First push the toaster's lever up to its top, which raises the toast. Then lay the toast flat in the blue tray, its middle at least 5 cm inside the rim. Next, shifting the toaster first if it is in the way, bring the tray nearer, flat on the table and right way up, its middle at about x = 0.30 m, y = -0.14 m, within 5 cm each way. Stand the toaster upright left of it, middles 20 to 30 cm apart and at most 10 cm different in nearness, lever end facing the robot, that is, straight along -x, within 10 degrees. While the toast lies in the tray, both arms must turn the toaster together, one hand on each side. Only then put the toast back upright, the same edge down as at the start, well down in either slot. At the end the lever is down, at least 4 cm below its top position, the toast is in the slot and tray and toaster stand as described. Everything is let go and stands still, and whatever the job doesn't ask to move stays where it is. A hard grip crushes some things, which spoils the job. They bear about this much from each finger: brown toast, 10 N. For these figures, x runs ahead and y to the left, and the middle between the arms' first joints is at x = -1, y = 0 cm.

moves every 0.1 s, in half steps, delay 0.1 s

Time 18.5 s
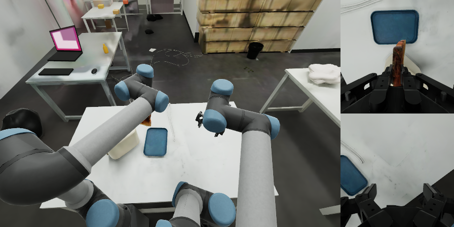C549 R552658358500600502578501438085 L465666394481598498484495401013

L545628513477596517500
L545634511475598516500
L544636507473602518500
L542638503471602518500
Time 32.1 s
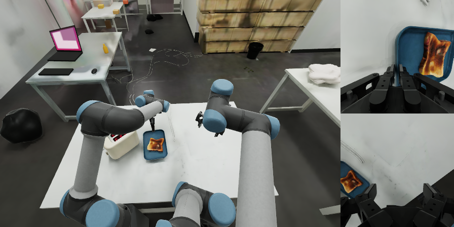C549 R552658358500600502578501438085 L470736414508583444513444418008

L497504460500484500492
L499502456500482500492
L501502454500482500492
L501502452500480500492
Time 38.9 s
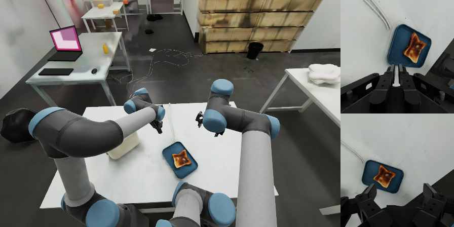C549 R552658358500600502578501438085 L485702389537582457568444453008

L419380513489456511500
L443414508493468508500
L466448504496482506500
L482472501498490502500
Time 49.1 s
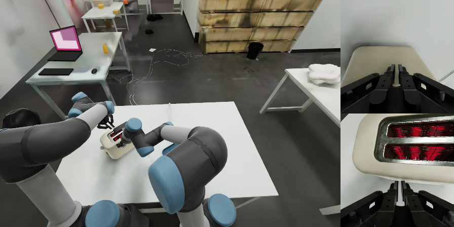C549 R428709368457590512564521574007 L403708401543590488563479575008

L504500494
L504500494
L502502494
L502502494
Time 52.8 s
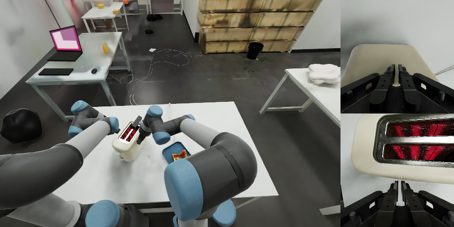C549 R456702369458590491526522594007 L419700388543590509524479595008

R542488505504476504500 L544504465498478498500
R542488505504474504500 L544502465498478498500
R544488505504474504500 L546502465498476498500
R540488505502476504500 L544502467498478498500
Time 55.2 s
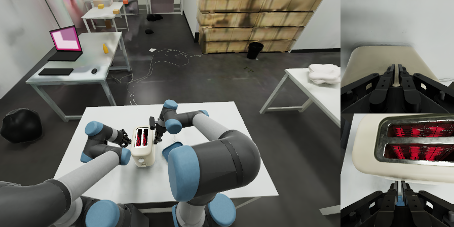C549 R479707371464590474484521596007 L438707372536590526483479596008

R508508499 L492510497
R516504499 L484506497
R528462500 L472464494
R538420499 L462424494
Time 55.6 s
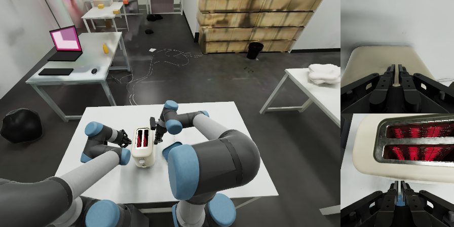C549 R480708371464590474483521596007 L437707372536590526483479596008

R532422498 L466426496
R524436500 L474440496
R516460501 L484462497
R508478501 L492482497
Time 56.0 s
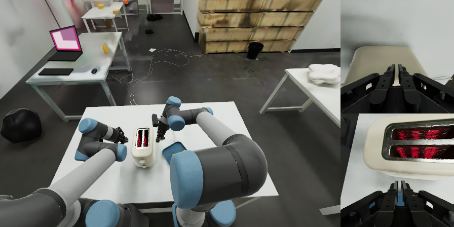C549 R484700371464589474483522596007 L433699372536590526483479596008

R506488500 L496492498
R504492500
hold
hold
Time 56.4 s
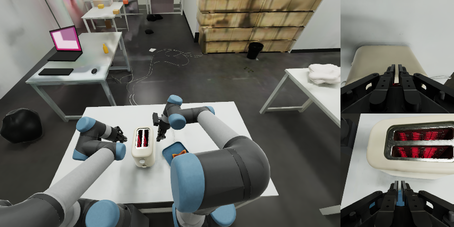C549 R485698371464589474483521596007 L433698372536590526483479596008

hold
hold
R498504500
R498504500
R498504500
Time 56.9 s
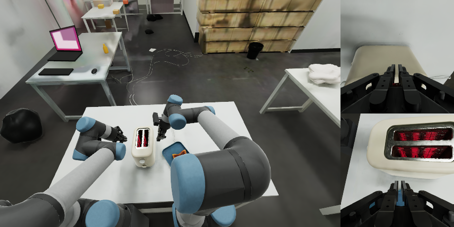C549 R485698371464589474483521596007 L433698372536590526483479596008

R498504498
R498504498
R498504498
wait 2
L474476500499500484540
L450452499500500466540
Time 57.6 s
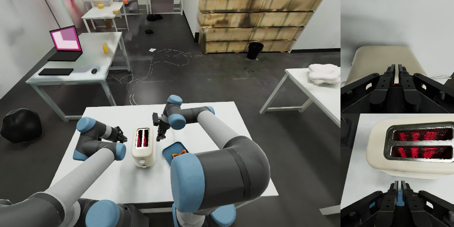C549 R484698371464589474483521596007 L433698372537590526483479596008

L428430499501500452540
L412412498504500440540
L404402500504498436540
L398398499504498432540
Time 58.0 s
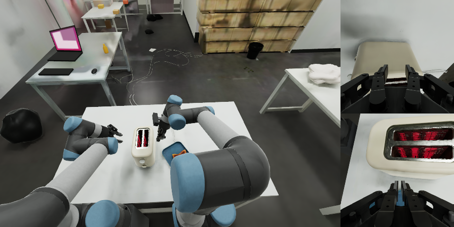C549 R484698371464589474483521596007 L426692371551582525481483597041

L396394501504498432537
L394394501504498432537
L394392501506498432529
L392392501506498432516
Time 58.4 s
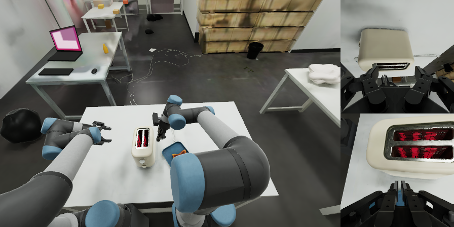C549 R484698371464589474483521596007 L414680371572565525477489597075

L416416500505496448500
L442440502504496464500
L464464504503496478500
L480480503503498490500
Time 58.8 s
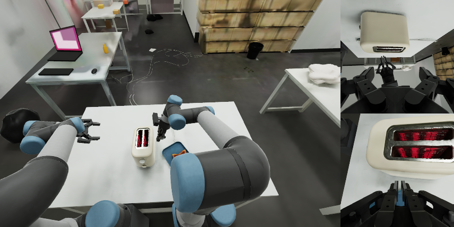C549 R484698371464589474483521596007 L404670370585546526474493596085

L490488503
L494492502
L496494502
L498498502
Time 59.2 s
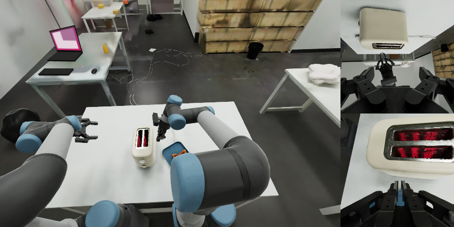C549 R484698371464589474483521596007 L402669371586543527473493596085

hold
hold
hold
R502502500500502500500
R504510496500508496500
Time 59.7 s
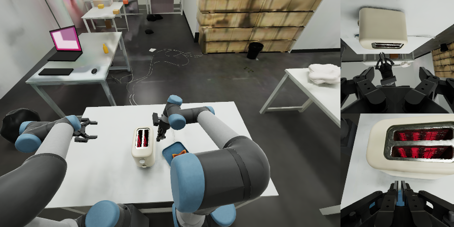C549 R484698371464589474483521596007 L402668371586543528473493596085

R511522493499516490500
R515538487497524484500
R521552479496536476500
R528566474494544470500
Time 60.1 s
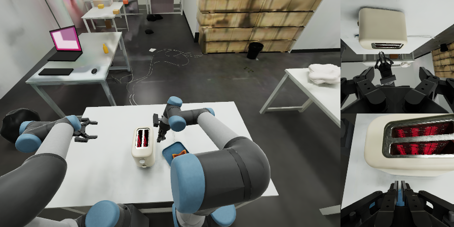C549 R486702370466591476491523597007 L402668371586543527473493596085

R532576468494554466500
R539584462497562462500
R543586459499570460500
R545588455501576460500
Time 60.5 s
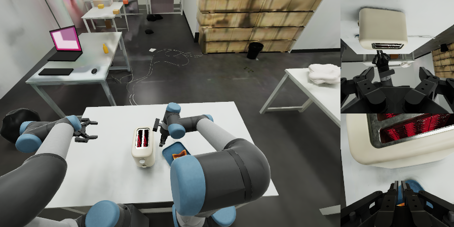C549 R489710366473594479513525596007 L402668371586543527473493596085

R549586453505580460500
R549582451506580462500
R551574451508580464500
R549566453510578467500
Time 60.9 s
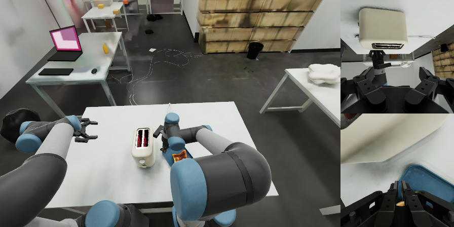C549 R496722360485598488551518584007 L402669371586543527473493596085

R549558455512574471500
R545550459514568475500
R539540462513558479500
R532530470513548483500
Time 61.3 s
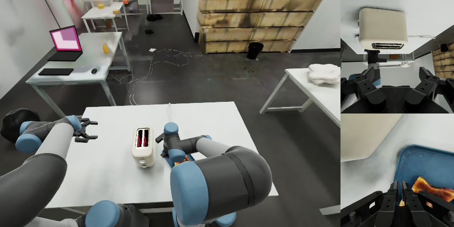C549 R501728355494600495573508568007 L402669371586543527473493596085

R524520478509534489500
R515512487507522492500
R509506493504512496500
R504502496502506498500
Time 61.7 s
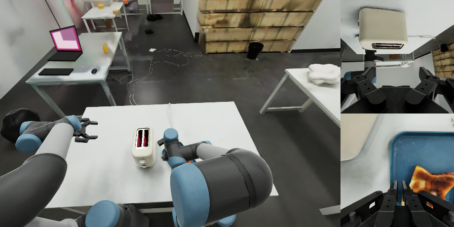C549 R504731352499600499583501555007 L402669371586543527473493596085

hold
hold
hold
hold
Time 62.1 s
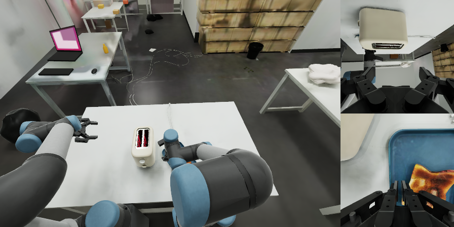C549 R504731352500600500585500553007 L402668371586543527473493596085

hold
R500512502
R500524504
R500536506
R500544506
R500544506
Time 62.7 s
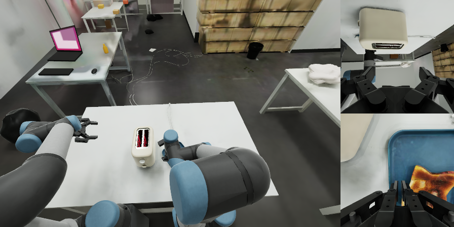C549 R504733352500600500585500553007 L402668371586543527473493596085

R510538503
R520528497
R528522494498500500508
R535518490498500500508
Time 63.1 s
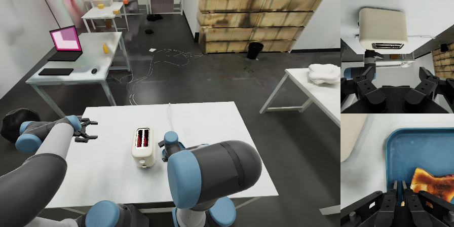C549 R505737353500600501585500553007 L402668371586543527473493596085

R535516490498500500520
R535514490500500500519
R530512494500500500523
R526512498500500500522
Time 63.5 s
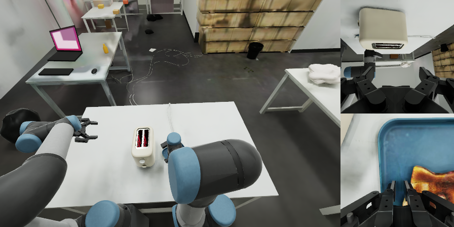C549 R509739352500600500585500553021 L402668371586543527473493596085

R522510501500500500522
R518510503500500500522
R514512503498500500522
R512512503498500500521
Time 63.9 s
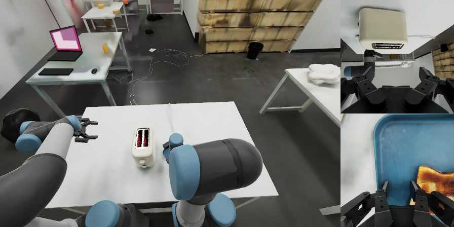C549 R512740352500600501585500553043 L402668371586543527473493596085

R508514503498500500522
R506514500498500500521
R504512500498500500511
R502508498498500500511
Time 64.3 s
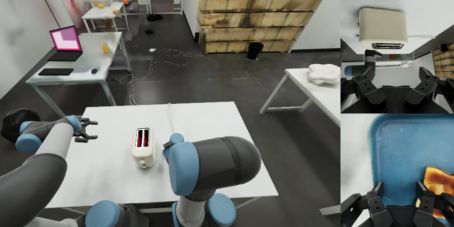C549 R513741352500600501585500553065 L402668371586543527473493596085

R502474498
R502440498
R502442500500500500472
R502452502500500500472
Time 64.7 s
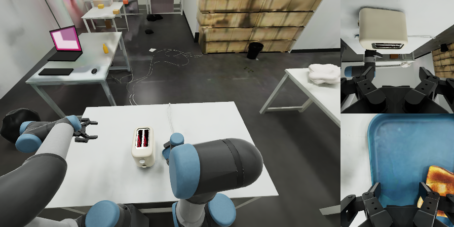C549 R513739352500600500585500553070 L402668371586543527473493596085

R500470502500500500472
R500482502500500500473
R529458516491502515487
R556430532484502529500
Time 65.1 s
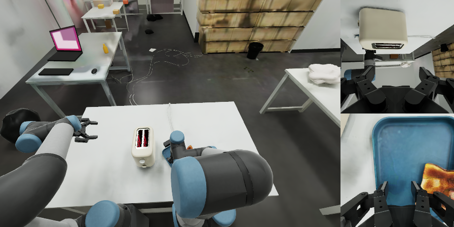C549 R513734352500600500585500553042 L402668371586543527473493596085

R583402546477504543500
R601382553472506552500
R610370557470506556500
R587396544477506545500
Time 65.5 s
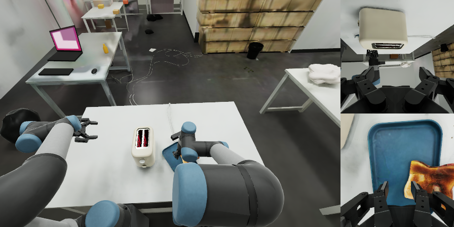C549 R521725356485598491584518551042 L402668371586543527473493596085

R589394546477506547500
R593390546477506549500
R603380553472506552500
R611370555470506556500
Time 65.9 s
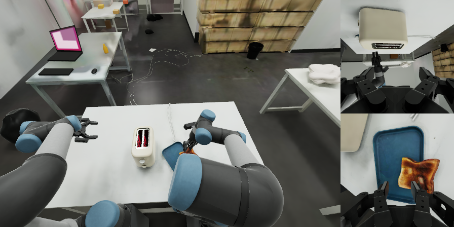C549 R532712361466592481580539546042 L402668371586543527473493596085

R587398544477506545500
R589396546477506547500
R564426532484504533500
R546448525488502523500
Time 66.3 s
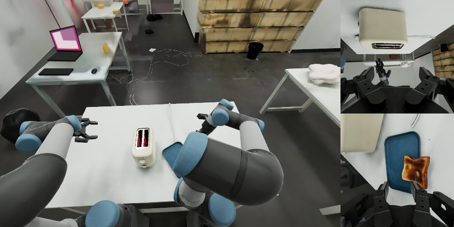C549 R544698367448581472571559539042 L402668371586543527473493596085

R527470516493502514500
R515484509497502508500
R508494507
R506498504
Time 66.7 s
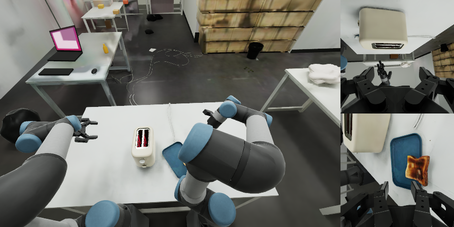C549 R548693369442576470566565536042 L402668371586543527473493596085

R504500504
hold
hold
hold
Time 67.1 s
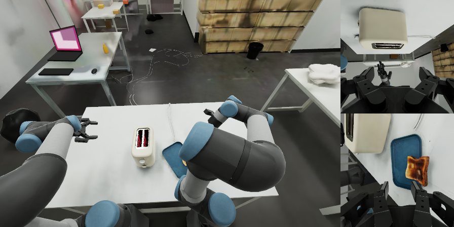C549 R548693370441575470566566536042 L402668371586543527473493596085

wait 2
R502524500496500504500
R508580505489506517500
R510652501482514533500
R507710490477522547500
R497732478474526552500
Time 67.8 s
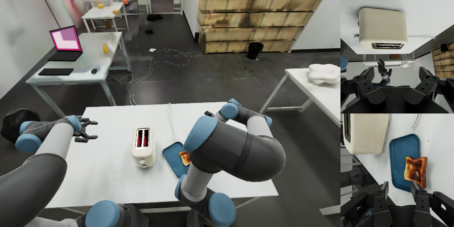C549 R549701371436570469562571532042 L402668371586543527473493596085

R490702471477526549500
R488642473484518535500
R487586479491512521500
R491546485495506512500
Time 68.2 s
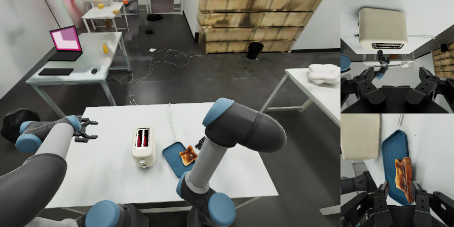C549 R549726368421553470550585519042 L402668371586543527473493596085

R495522492498504506500
R496510494
R498504496
R498502498
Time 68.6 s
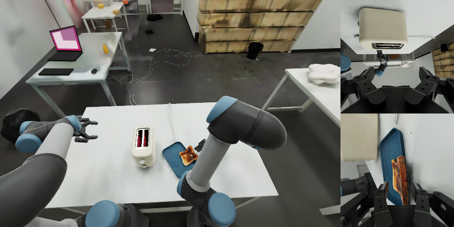C549 R549730367418550471547586517042 L402668371586543527473493596085

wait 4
R490504497502498500500
R480512493504496500500
R471518490506496502500
R465522488506496502500
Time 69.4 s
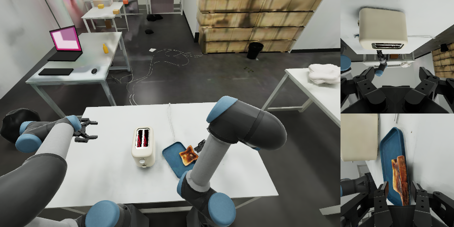C549 R548731367418550471547587517042 L402668371586543527473493596085

R461524485508496503500
R461524485508496503500
R459524485508496503500
R469518490506496502500
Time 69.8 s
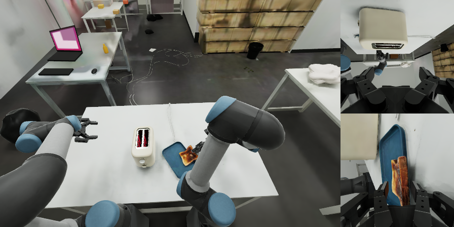C549 R543733365418550472545587521042 L402668371586543527473493596085

R478512493
R486506495
R492502497
R496500498
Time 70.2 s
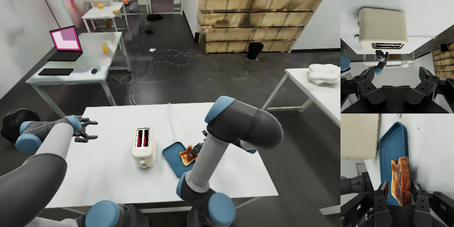C549 R540735364418550472544587523042 L402668371586543527473493596085

hold
R500500500500500500471
R500500500500500500471
R500500500500500500471
